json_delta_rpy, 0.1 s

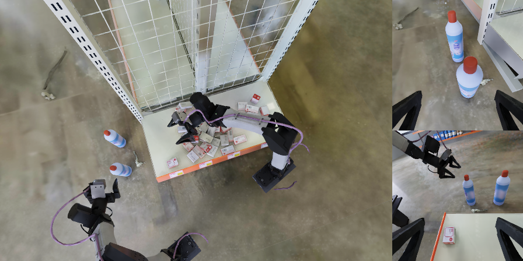R 403 -11 216, 14 94 -30, 96 -20 -20, 89. L 444 365 107, 74 -45 -50, -56 -82 -9, 89. Camera 145 73 1075, 23 -18 -95, -62 -79 0

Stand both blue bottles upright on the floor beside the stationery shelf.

{"right": {"position": {"x": -0.4, "y": -0.2, "z": -0.2}, "grip": 1.00}, "left": {"rotation": {"roll": -0.1, "pitch": 0.0, "yaw": 0.1}, "grip": 1.00}}
